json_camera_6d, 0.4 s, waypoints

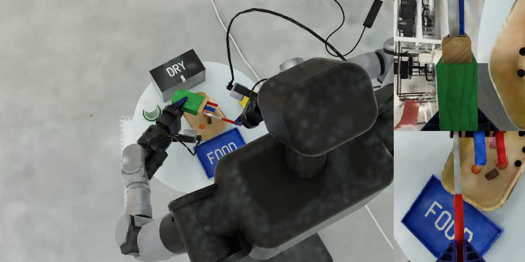R 127 -30 1270, -55 30 78, 38 -74 55, 9. L -36 -99 1333, 54 -67 50, -1 59 81, 24. Camera 1377, 0 -28 -96
{"right": {"position": [0.127, -0.030, 1.270], "rotation": [-0.742, -0.603, -0.293, 0.383, -0.741, 0.552], "gripper": 0.009}, "left": {"position": [-0.036, -0.099, 1.333], "rotation": [0.840, 0.443, -0.313, -0.012, 0.592, 0.806], "gripper": 0.024}}

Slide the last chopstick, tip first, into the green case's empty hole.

{"right": {"position": [0.117, -0.034, 1.273], "rotation": [-0.741, -0.606, -0.290, 0.383, -0.736, 0.559], "gripper": 0.000}, "left": {"position": [-0.036, -0.099, 1.334], "rotation": [0.841, 0.443, -0.312, -0.013, 0.592, 0.806], "gripper": 0.000}}
